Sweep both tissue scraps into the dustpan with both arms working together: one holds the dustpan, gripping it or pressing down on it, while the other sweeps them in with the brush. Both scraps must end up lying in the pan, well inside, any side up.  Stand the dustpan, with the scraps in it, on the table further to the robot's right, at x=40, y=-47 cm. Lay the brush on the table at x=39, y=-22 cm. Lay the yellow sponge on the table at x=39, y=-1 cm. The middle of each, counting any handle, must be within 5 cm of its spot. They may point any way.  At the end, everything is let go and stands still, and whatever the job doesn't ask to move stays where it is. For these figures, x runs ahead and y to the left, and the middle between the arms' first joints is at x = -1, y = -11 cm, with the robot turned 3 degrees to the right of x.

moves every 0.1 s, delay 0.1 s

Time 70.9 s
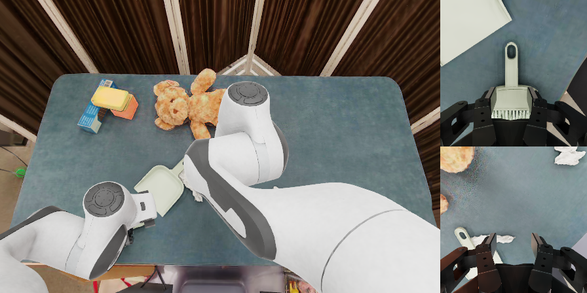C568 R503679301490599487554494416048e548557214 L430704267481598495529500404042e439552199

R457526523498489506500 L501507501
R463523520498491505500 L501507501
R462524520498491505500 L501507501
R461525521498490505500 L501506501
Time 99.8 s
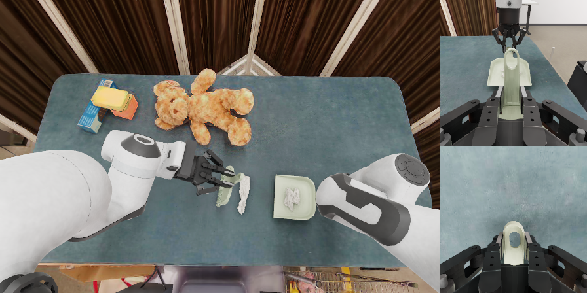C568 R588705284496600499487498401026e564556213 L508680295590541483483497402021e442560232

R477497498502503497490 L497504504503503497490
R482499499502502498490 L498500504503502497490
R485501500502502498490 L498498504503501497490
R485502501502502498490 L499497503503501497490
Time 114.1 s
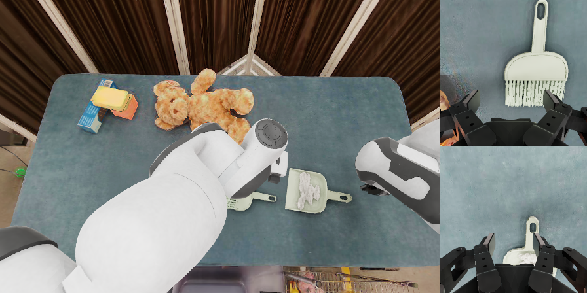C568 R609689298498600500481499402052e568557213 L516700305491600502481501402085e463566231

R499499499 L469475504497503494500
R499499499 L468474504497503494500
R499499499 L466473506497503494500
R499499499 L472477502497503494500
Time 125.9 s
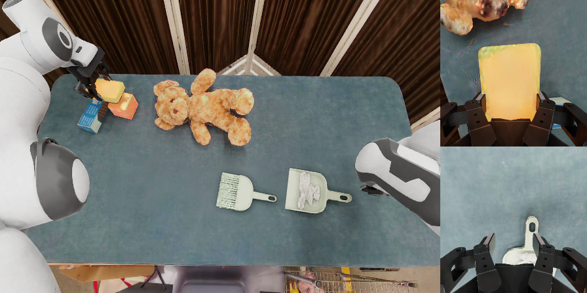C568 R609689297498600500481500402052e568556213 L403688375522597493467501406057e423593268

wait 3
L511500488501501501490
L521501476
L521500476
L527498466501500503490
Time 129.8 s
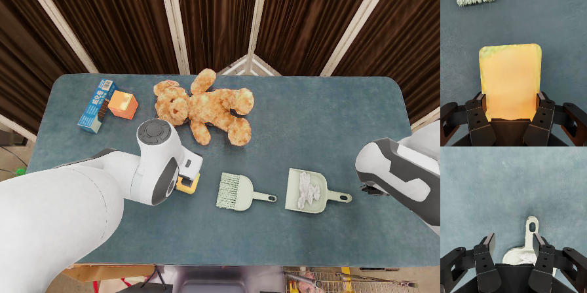C568 R609689297498600500481500402052e568556213 L467707302500600497465497406057e444559229

L509519472
L503521479
L499519485
L498517489
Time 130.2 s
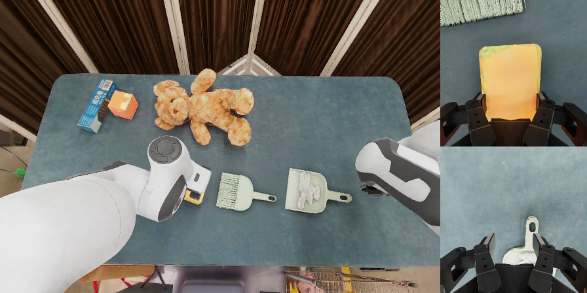C568 R609689297498600500481500402052e568556213 L471711295500600498465498406057e446560229

L498513491
L498509493
L498506493501498500528
L498505494501498500528
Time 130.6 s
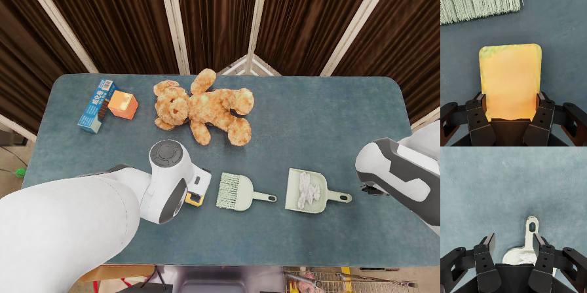C568 R609689297498600500481500402052e568556213 L471713295500600498465498406057e447560231

L498497494501498500528
L498488495500499500521
L494469496500499500509
L490450496
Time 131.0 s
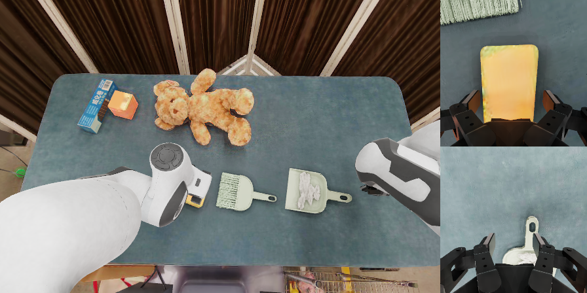C568 R609689297498600500481500402052e568556213 L472714293500600498466498406085e447560230

L479431493
L470418489
L473434488
L470440484
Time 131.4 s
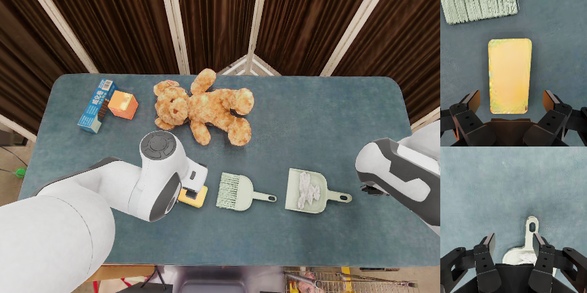C568 R609689297498600500481500402052e568556213 L469699294499600497467497406085e441555219

L468446481
L471458483
L476466486
L483478489
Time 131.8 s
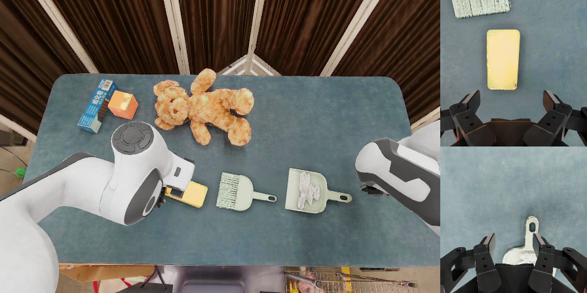C568 R609689297498600500481500402052e568556213 L462685292500600498469498405085e432552204

L487488490500503500500
L489494491500503501500
L490496492499503501500
L490495493500503500500
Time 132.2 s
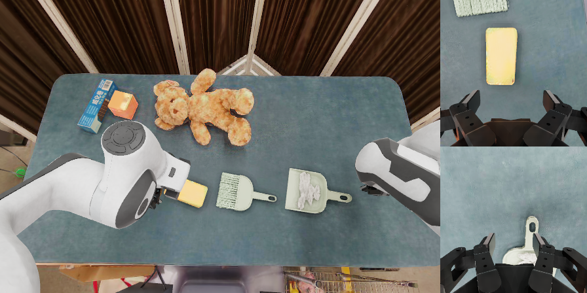C568 R609689297498600500481500402052e568556213 L461682291500600499469499405085e430552200

L491494494
L492494495
L494494496
L496495497
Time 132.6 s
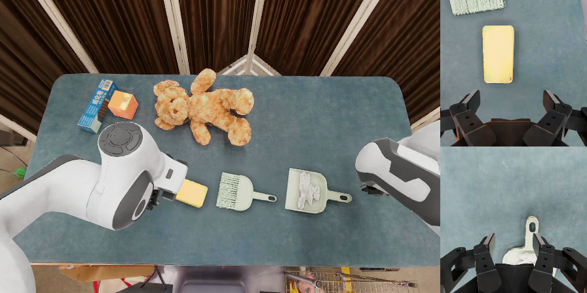C568 R609689297498600500481500402052e568556213 L459682290500600499467498406085e430552198

L499497498
hold
hold
L501502501
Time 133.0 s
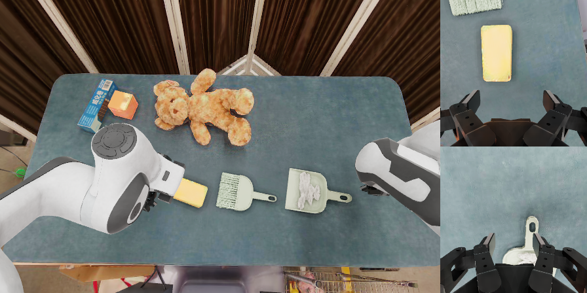C568 R609689297498600500481500402052e568556213 L458680289500600499466499406085e429552196

L501502502
L501502502
L501502502
L501502502
L501502502
L501502502
L501502502
L501502502
L501502502
L501502502
L501502502
L501502502
L501501502
L501500502
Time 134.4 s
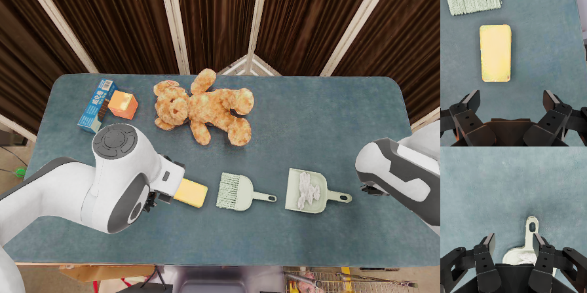C568 R609689297498600500481500402052e568556213 L458681289500600499466499406085e429552196

L501499502
hold
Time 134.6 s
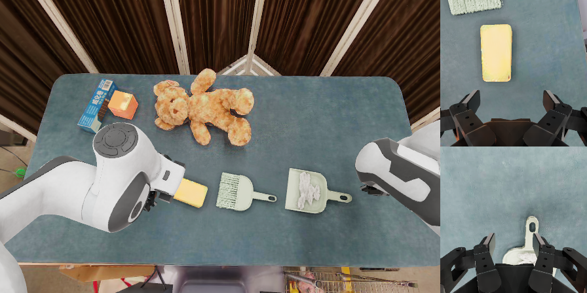C568 R609689297498600500481500402052e568556213 L458681289500600499466499406085e429552197

done
